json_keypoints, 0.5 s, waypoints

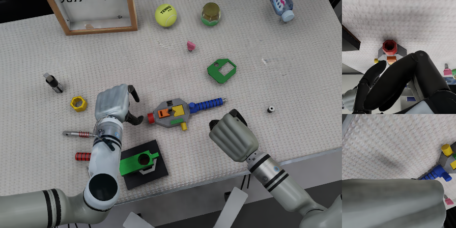R 330 -137 41, 39 -14 -91, 67 72 17, 22, tips -16 97 108, -32 118 133, -29 87 77, -41 86 60, -60 81 54. L 423 85 59, -1 -70 -71, 100 -1 0, 41, tips 18 91 117, 42 124 140, 36 84 80, 49 85 63, 64 81 53. Camera 154 62 770, 31 -8 -95, -22 -98 0
{"right": {"points": [283.3, -120.2, 150.4, 315.7, -152.7, 37.5, 344.0, -122.3, 44.8], "thumb": [-15.7, 97.4, 108.4], "index": [-32.1, 117.6, 133.0], "middle": [-28.7, 87.0, 77.5], "ring": [-40.9, 86.0, 60.1], "little": [-59.8, 80.6, 54.3]}, "left": {"points": [423.5, 169.6, 144.3, 453.0, 84.5, 59.3, 392.1, 85.4, 59.1], "thumb": [18.5, 90.9, 116.8], "index": [42.2, 123.7, 139.8], "middle": [35.5, 84.2, 80.4], "ring": [48.6, 85.4, 63.4], "little": [64.1, 81.1, 53.1]}}

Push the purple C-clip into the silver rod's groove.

{"right": {"points": [358.2, -173.9, 165.7, 365.9, -152.1, 47.5, 383.3, -143.5, 51.9], "thumb": [-15.7, 97.4, 108.5]}, "left": {"points": [423.7, 169.4, 144.4, 456.5, 84.4, 59.4, 388.8, 85.3, 59.3], "thumb": [18.2, 91.4, 116.1]}}
